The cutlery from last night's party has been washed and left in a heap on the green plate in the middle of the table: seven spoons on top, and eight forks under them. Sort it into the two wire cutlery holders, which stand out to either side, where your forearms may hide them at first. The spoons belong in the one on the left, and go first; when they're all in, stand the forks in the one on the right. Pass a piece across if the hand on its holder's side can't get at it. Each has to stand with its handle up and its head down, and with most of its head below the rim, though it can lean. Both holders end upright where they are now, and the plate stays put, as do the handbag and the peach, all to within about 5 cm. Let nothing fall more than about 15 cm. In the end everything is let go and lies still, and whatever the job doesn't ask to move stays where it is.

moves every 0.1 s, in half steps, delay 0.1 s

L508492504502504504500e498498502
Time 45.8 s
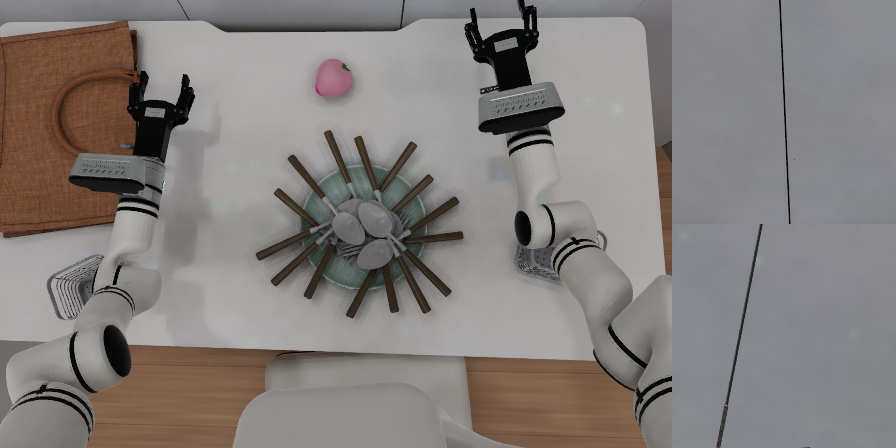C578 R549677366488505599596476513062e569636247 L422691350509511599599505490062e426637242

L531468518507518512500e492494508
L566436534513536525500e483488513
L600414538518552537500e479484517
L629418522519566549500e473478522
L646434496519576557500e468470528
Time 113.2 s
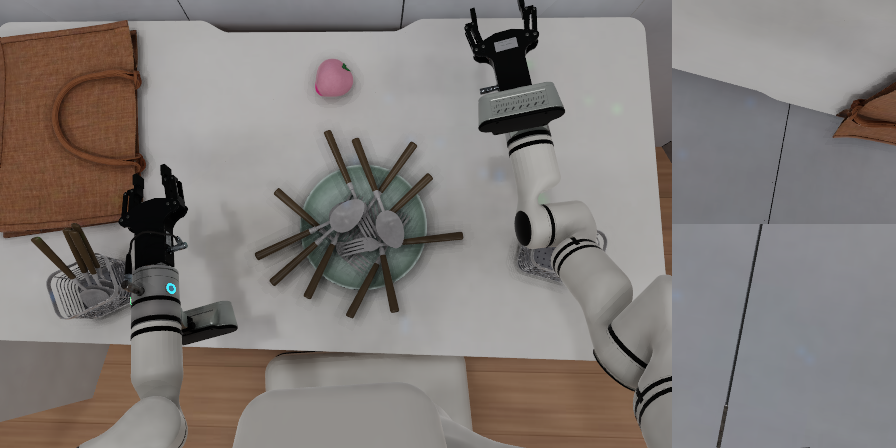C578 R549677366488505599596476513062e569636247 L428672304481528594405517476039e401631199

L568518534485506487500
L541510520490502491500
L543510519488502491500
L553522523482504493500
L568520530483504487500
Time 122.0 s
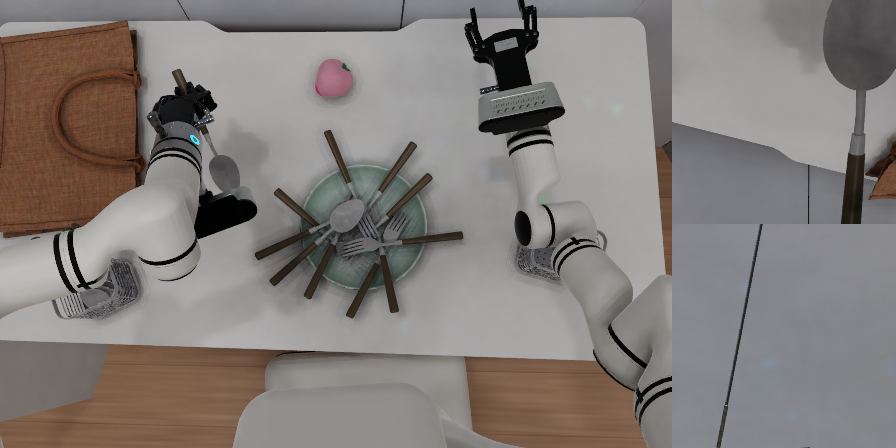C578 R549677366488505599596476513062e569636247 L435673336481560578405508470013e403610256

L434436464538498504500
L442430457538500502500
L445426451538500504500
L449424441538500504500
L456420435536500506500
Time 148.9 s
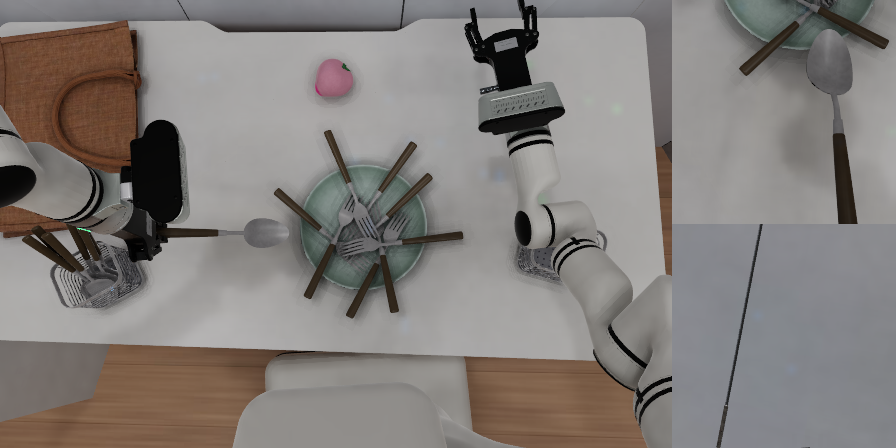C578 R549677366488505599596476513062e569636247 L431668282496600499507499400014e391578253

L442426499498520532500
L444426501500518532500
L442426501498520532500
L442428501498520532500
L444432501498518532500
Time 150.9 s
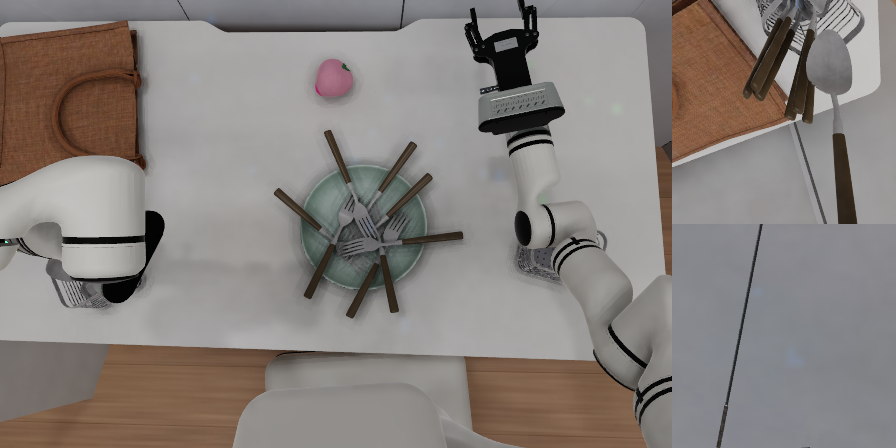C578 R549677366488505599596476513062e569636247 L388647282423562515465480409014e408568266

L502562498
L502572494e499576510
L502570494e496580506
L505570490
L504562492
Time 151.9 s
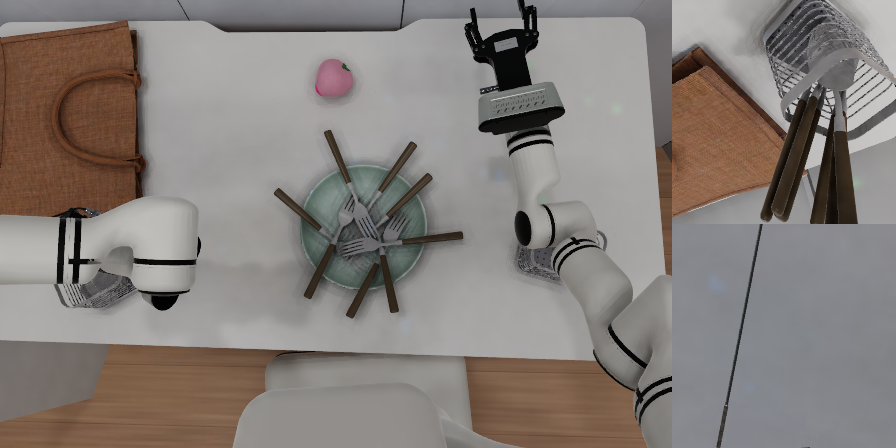C578 R549677366488505599596476513062e569636247 L389673281423562515465479409016e409593267

L500502500500500500508
hold
hold
hold
L500474498
L500448498
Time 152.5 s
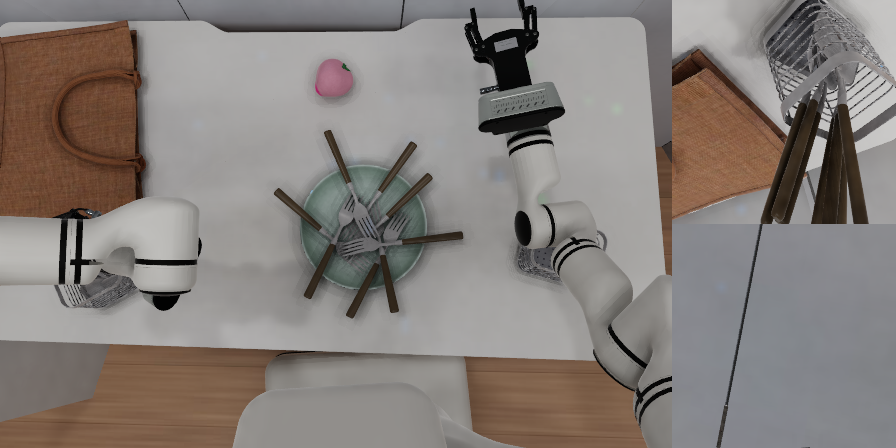C578 R549677366488505599596476513062e569636247 L389673281423562515465479409025e408593267

L500428504
L500424504
L500452504
L500484502
hold
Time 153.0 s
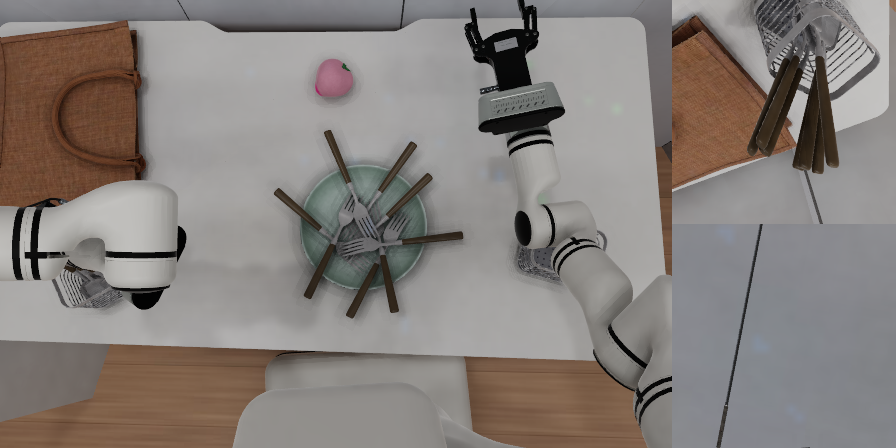C578 R549677366488505599596476513062e570636247 L389660281423562515465479408025e406584267

hold
hold
R492500500495494490478 L501498512498506500536
R484500499491490479478 L505498522498510498536
R488494499489488475486 L506498532500512496523
R484496497486486471500 L506498534498514496505
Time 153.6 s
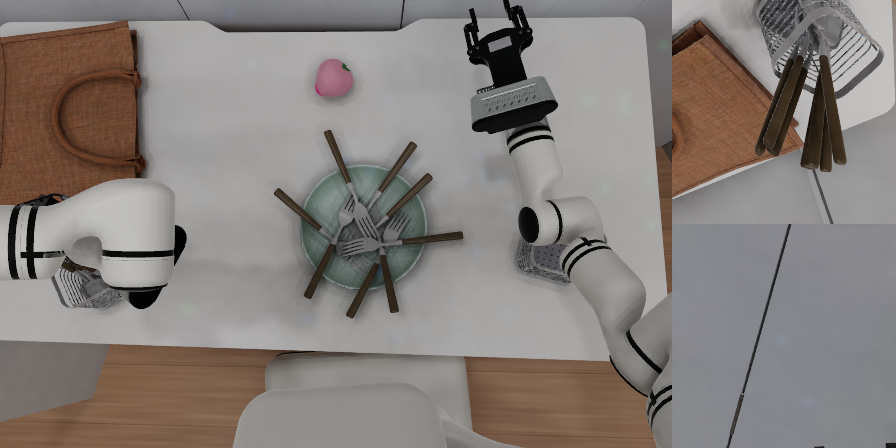C578 R546677365483511598592466520042e574636245 L390659284425563518461478411058e406583267

R480494497486482471500 L506496536498514496500
R474494495488480473500 L504496536498514496500
R474494493488480473500 L504496536498512496500
R473496490487480475500 L504496534498512496500
R465498488487476475500 L506496534500514496500
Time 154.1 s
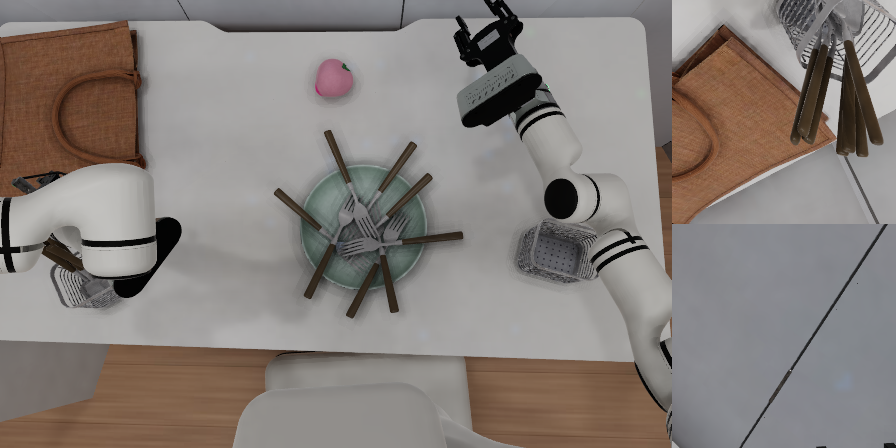C578 R541676364473530592573445540040e580636241 L391659292430567525448476418060e404579265

R461500488487474475500 L506496534500514496500
R463494490491474475500 L506496534498514498500
R469494490491472475500 L504496534498512498500
R467498488492470473500 L504496534498514496500
R469496488494470474500 L506494534498514496500
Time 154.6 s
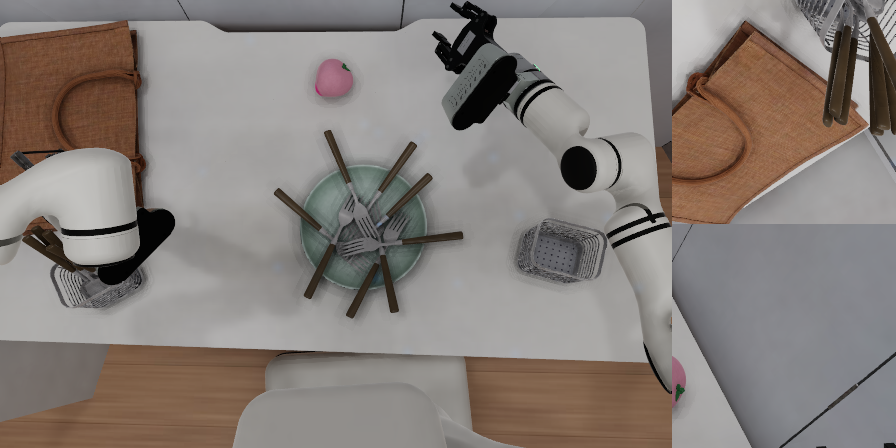C578 R531677360460546579547436561040e581633246 L393658301436569532437476426060e402575263

R467498486495468476500 L504496532498512496500
R469500486495468478500 L504496532500512496500
R473502484495468480500 L502496532500512498500
R471502484497466480500 L502498530498514498500
R473504484497468482500 L504498530498514496500
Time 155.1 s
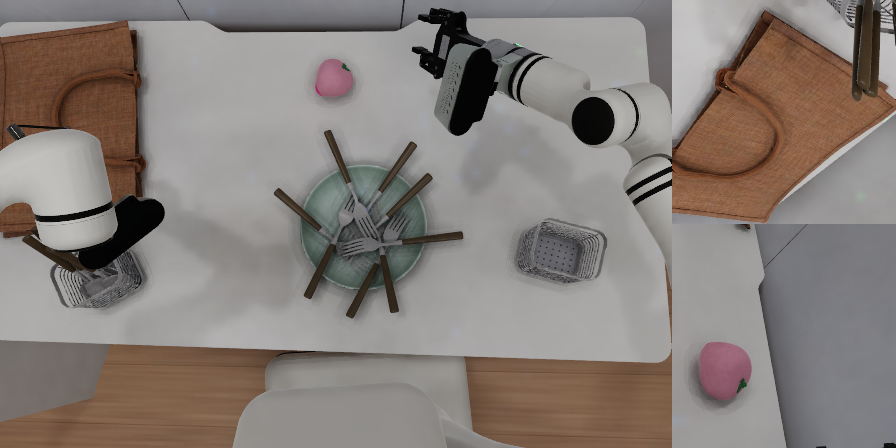C578 R521677356449559563512433573040e584623256 L395658309442572539427476436060e400572261

R471504484499468482500 L502496530498512496500
R473506482501466482500 L502496532498512496500
R473506482501466484500 L502498530498512496500
R475506483501468486500 L502498528498512498500
R473508480503466486500 L502498526498512498500
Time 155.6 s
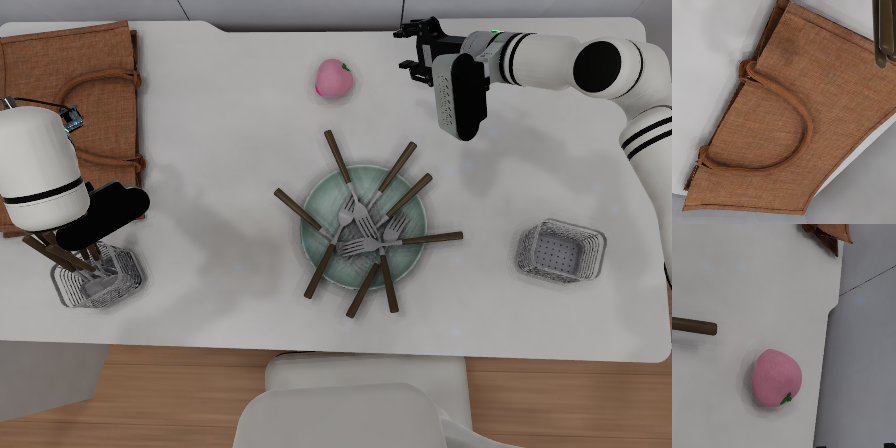C578 R514679351443568546477433570040e578616264 L396657317450575544419477447060e397569258

R473510480505466486500 L504498528500514496500e487502487
R473510480505468486500 L502498528500514496500e485502487
R475512479507468486500 L500498526498512496500
R477512479509466486500 L502498528498512498500
R481514479509468486500 L502498528500512498500
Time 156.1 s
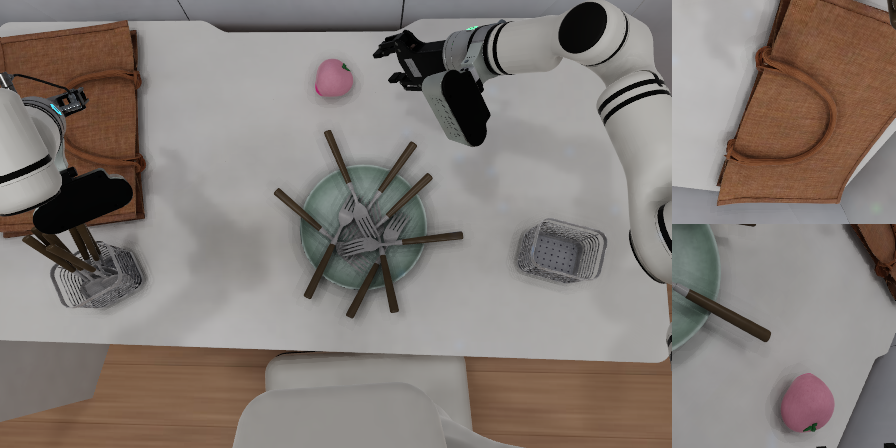C578 R509682346440574532446434553040e568610270 L398656325459576549411478459060e395568255

R479512479511470487500 L502498526500512496500
R481514477513468485500 L502498526498512496500
R485516477515468483500 L502498526498512496500
R485516477515470483500 L503498524500512496500
R485516477517468483500 L503500524500512498500
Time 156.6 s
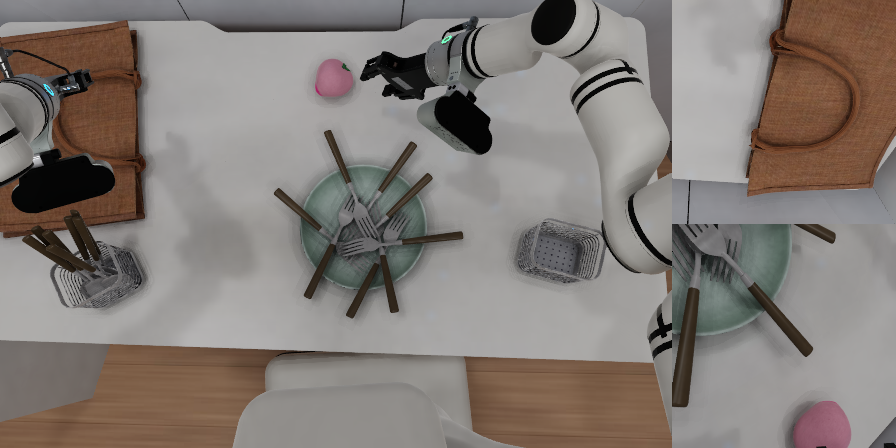C578 R505685341443579524425439526040e562608272 L400655332467578553406480471060e394567254

R485518477519470483500 L503500524500514498500
R485518475519472483500 L505500524500514496500
R484516473521472481500 L501496524500512496500
R483514477523474479500 L503494524500512496500
R479510477523476479500 L501488520500510498500
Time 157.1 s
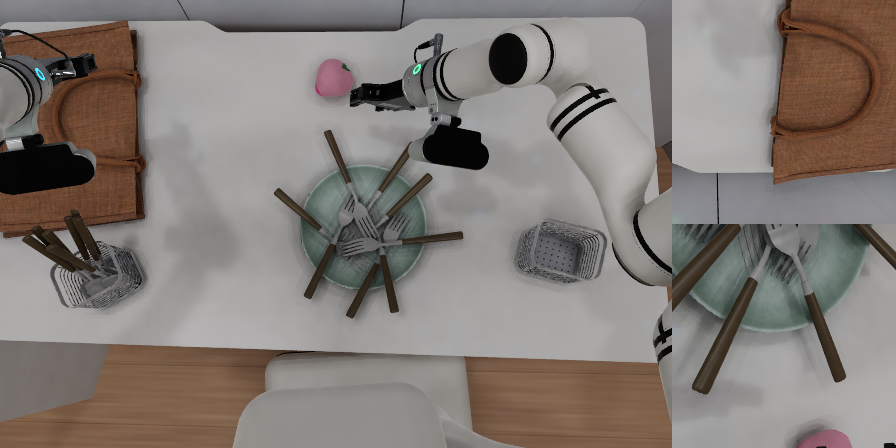C578 R501690334451584525413451494040e566611270 L402655339477579557403482485060e393567252

R479510475523476479500 L501484514500506498500
R477506475523480479500 L500480508
R479506479519486483500 L500480504
R479502481515486487500 L498482502
R485502487509490490500 L498488502
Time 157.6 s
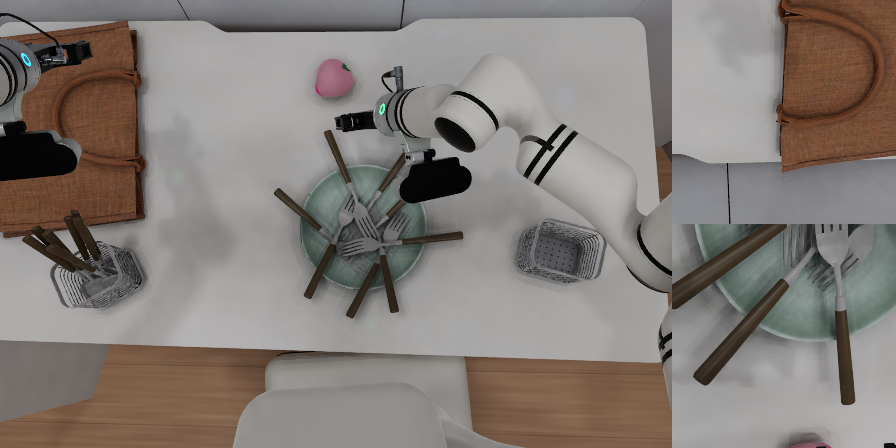C578 R496692329462586534408470473040e567612269 L402651341480579558402483489060e392565251

R485502487506492492500 L500490502
R489502489506494492500 L500490502
R485502485506494492500 L498490502
R487502487508494492500 L498490502
R485504487508492492500 L498490500
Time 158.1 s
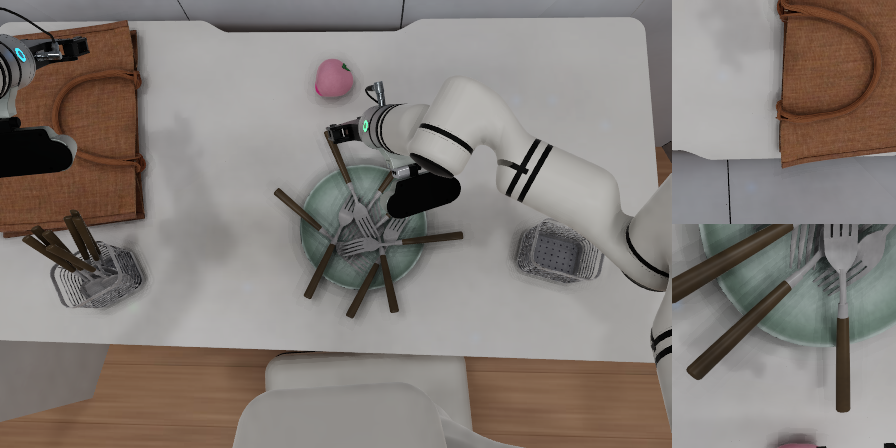C578 R494692327467586538408479466040e565612269 L402649341480579558402483489060e392564251

R490502491504496494500 L500492500
R494500494 L500496500
hold
hold
hold
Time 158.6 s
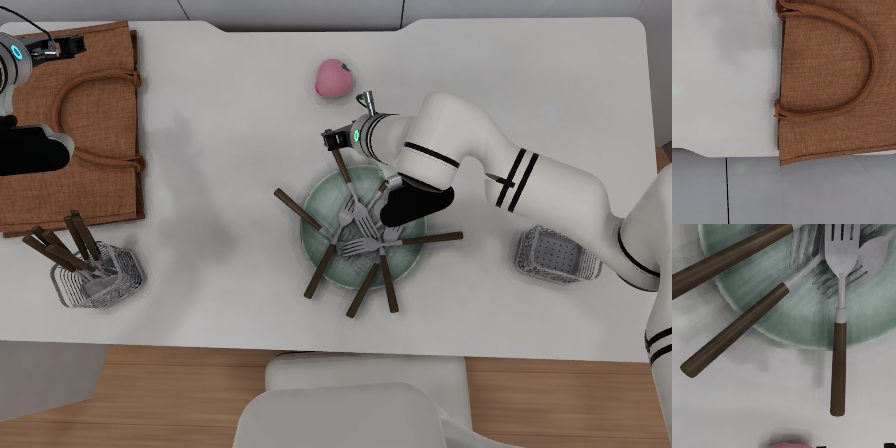C578 R492693326468586540408483464040e563613269 L402648341480579558402483489060e392563250

R492528502496498500500
R486556503494498498500
R484570503494500498500
R480570501492500500500
R486546501
R488532505
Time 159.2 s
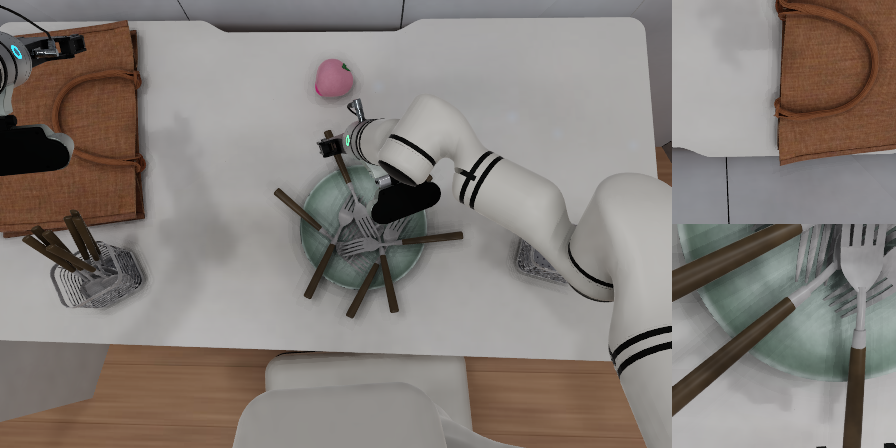C578 R489706327469588535409483463040e553616267 L402648341480579558402483489060e392563250

R485532509
R487532509
R487528509
R492516504500500500460
R496506498498502500460
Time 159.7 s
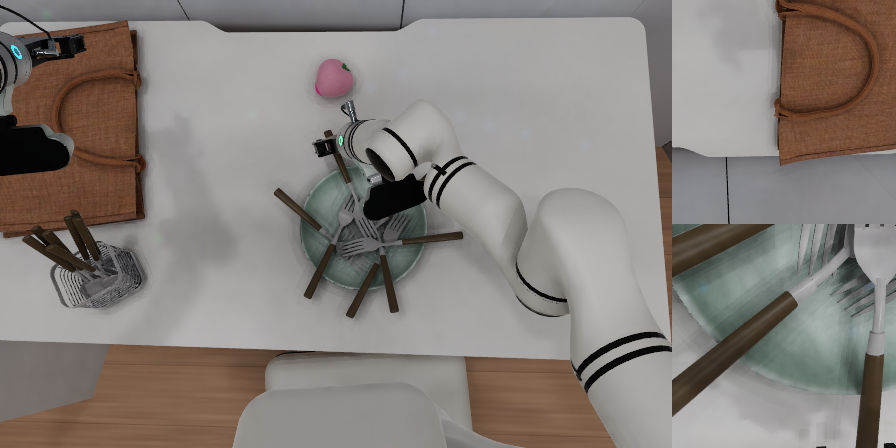C578 R487714329469589535409483462033e543617265 L402648341480579558402483489060e392563250

R498500500500500500474
R500500502500500500487
R500500500500500500487
R500500500500502502487
R500486500
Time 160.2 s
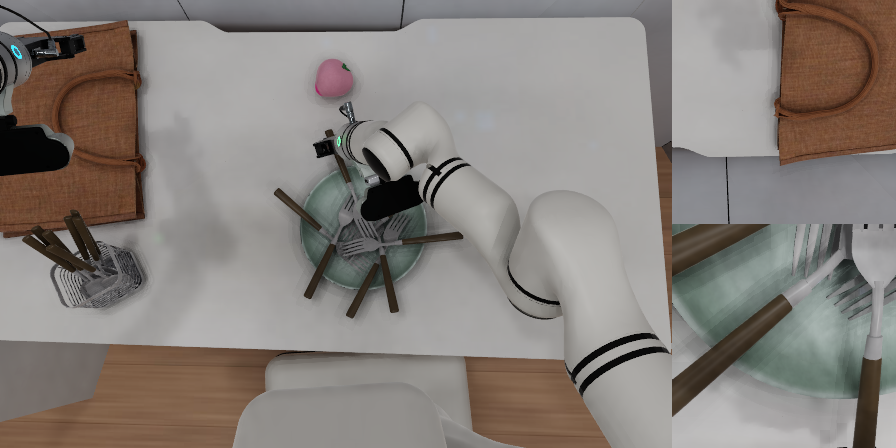C578 R486714329469589534409483463013e542617265 L402648341480579558402483489061e392563250

R504474504
R502456504
R504446502
R504436504e534458530
R504432504e530452530
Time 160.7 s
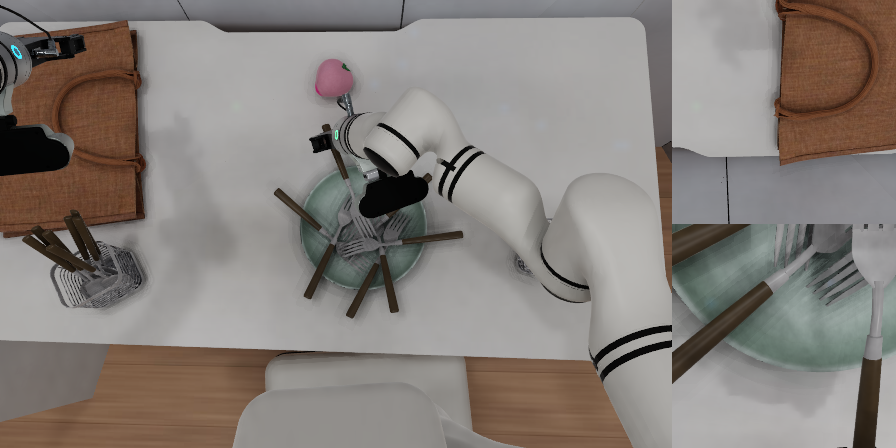C578 R486705328469589534409482464013e548614268 L402648341480579558402483489061e392563250

R504456508
R504486506
hold
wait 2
R528478500510504501490
R552458501518506503490
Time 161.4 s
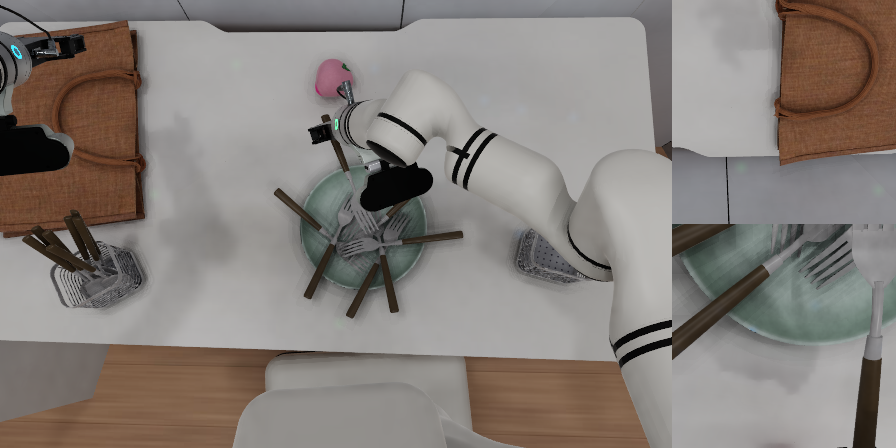C578 R487697329469588536408482464013e554609271 L402648341480579558402483489061e392563250

R578446499526506504490
R590442497532512504490
R581454487528510502490
R567464482524508501490
R557470483520508503490
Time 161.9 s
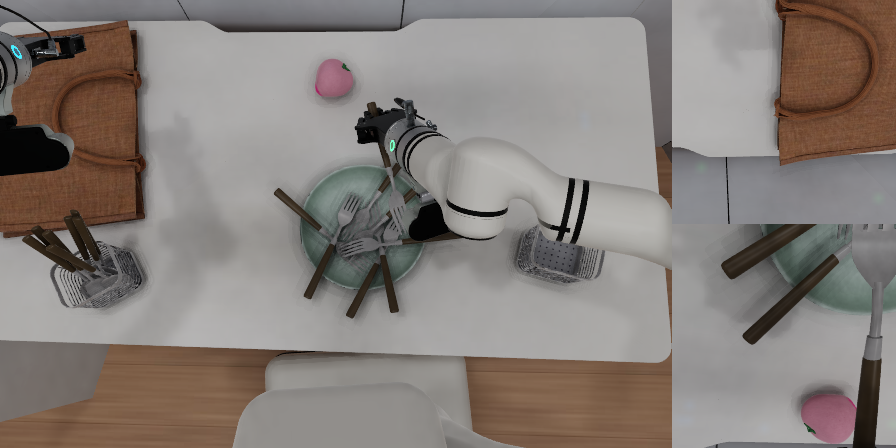C578 R505684328471575559406488469013e578610267 L402648341480579558402483489061e392563250

R557472481520510503490
R561468480522512503490
R555474477518512503490e540520460
R555476477518512501490e536520458
R556470475522512501490
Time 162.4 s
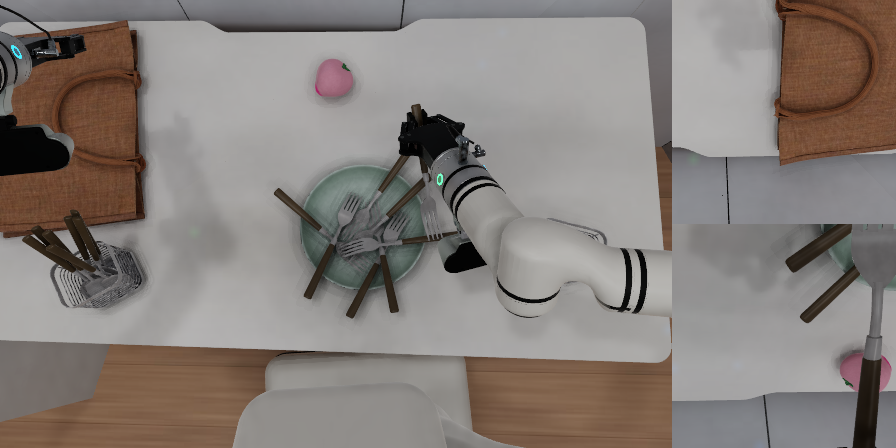C578 R520675324476561575403491476013e591616256 L402648341480579558402483489061e392563250

R552476475518512503490
R552476473518512503490
R558470473522512501490
R554478471518512501490
R554476471518514501490
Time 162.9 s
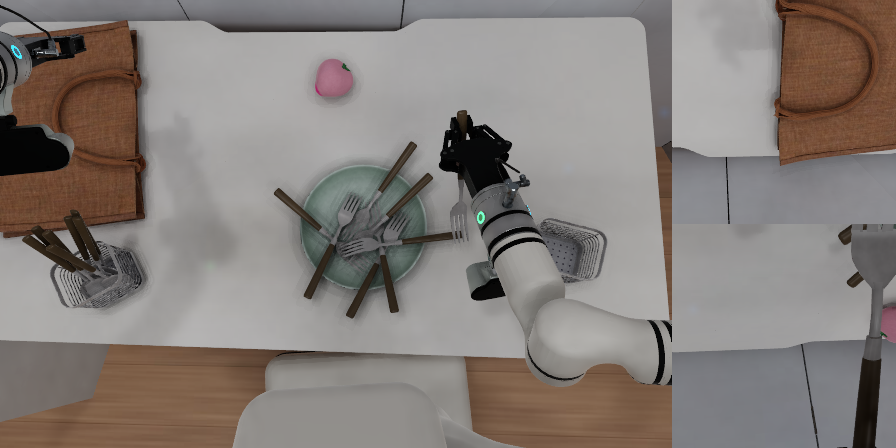C578 R534667318484544588401493485013e599622242 L402648341480579558402483489061e392563250

R556472469520514501490
R552476469518512501490
R554476469518514501490e513520411
R558472467518514499490e510518400
R556480465516514501490
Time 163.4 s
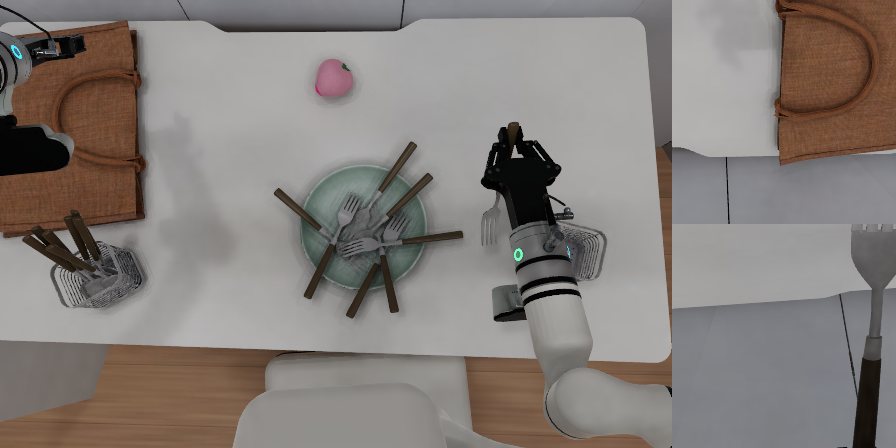C578 R548658311494526596400494495013e603626225 L402648341480579558402483489061e392563250

R554476465518514501490
R556476463518514497490
R556476463518514497490e495500416
R556478461518514495490e489498407
R556486461516516497490
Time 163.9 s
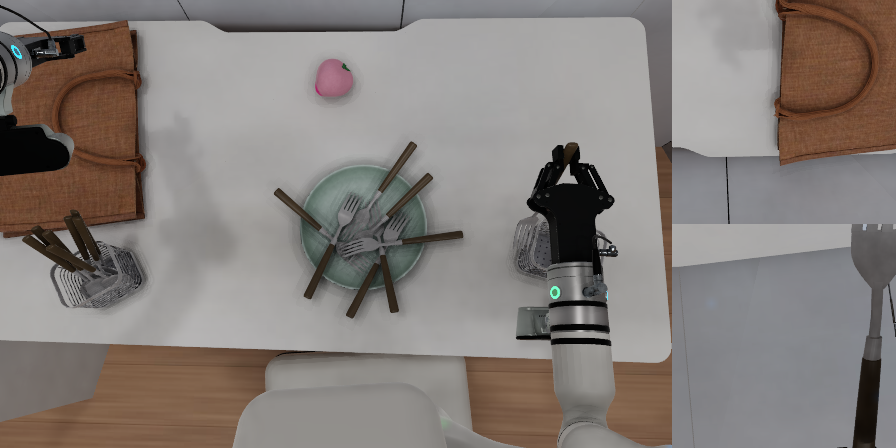C578 R561650302506508599400494506013e604627206 L402648341480579558402483489061e392563250

R546486469512512497490
R533488476510510497490
R527490480510508497490e485498453
R521494481508506498490e481498449
R521498483504506498490
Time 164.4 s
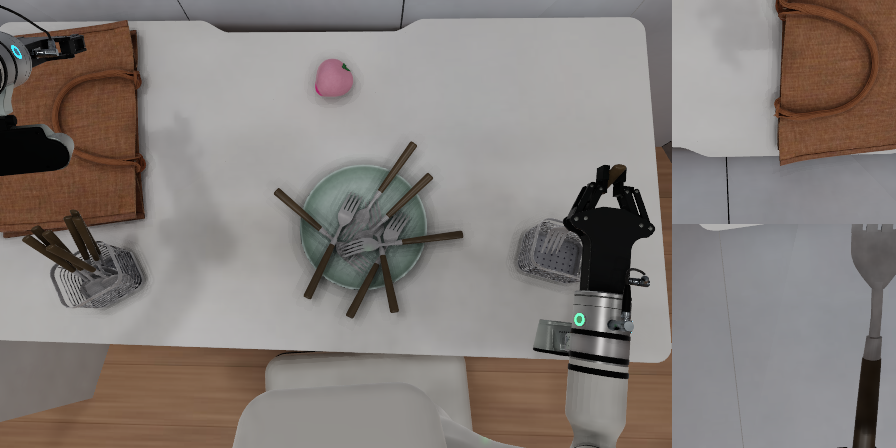C578 R571646295515497599401495515013e602626194 L402648341480579558402483489061e392563250

R517496489504504498490
R515494491
R513494491504504498490e488498473
R513494491504504498490e484500471
R513500491504504498490
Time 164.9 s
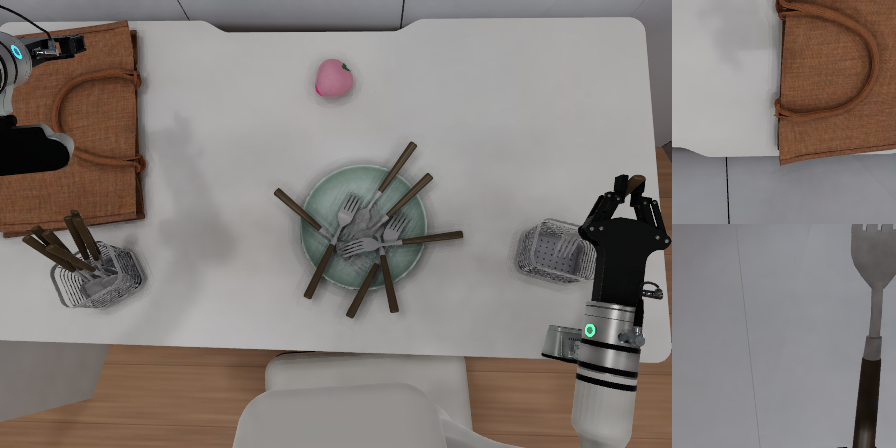C578 R575645292518493598402496518013e600625189 L402648341480579558402483489061e392563250

R508498492
R504498496
hold
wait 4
R498530504500500500508
R496558508
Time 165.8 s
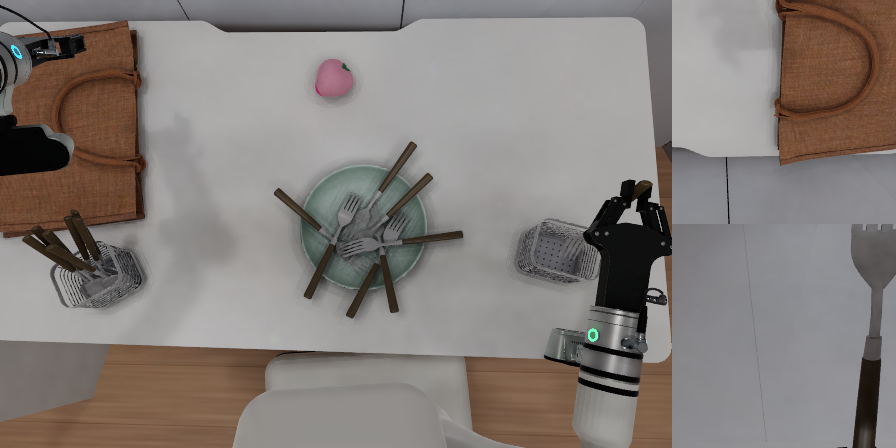C578 R576646290519491598402496519013e598625187 L402648341480579558402483489061e392563250

R496544508
R494542504
R490558501e462532504
R488554501e462528502
R492550498
